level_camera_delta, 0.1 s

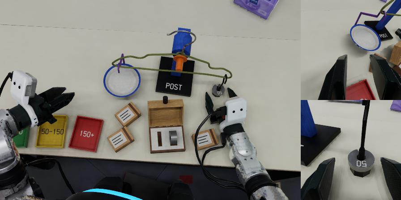R 188 691 279, -20 22 96, 98 1 20, 58. L -196 580 236, 63 43 64, 77 -36 -52, 29. Camera 712, 0 94 35, 100 0 0

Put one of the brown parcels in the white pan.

R501498493500500500501 L506507491501504504539
